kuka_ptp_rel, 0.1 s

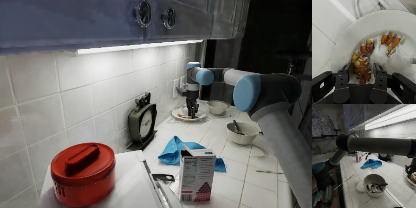R joints -240 -38 42 -92 -92 -87, 646 517 37, -2 -4 -100, 89 46 -4, 41. Camera -467 455 500, 91 23 -34, 25 -97 2

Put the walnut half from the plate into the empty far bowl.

PTP_REL {A1 0.02, A2 -0.07, A3 0.22, A4 -0.27, A5 -0.08, A6 0.03}
GRIP(41.3)
